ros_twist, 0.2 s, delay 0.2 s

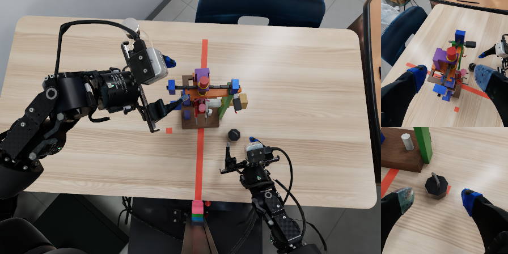R 264 -122 50, 83 24 -50, 28 -96 -1, 63. L 329 51 325, 39 -78 -49, -91 -39 -11, 62. Camera 143 19 762, 22 1 -98, 6 -100 0

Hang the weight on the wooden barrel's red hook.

right_twist: {linear: {x: 0.002, y: 0.002, z: 0.001}, angular: {x: 0.00, y: 0.00, z: 0.00}}
right_gripper: {position: 0.061}
left_twist: {linear: {x: -0.039, y: 0.135, z: -0.050}, angular: {x: -0.43, y: -0.24, z: 0.44}}
left_gripper: {position: 0.069}
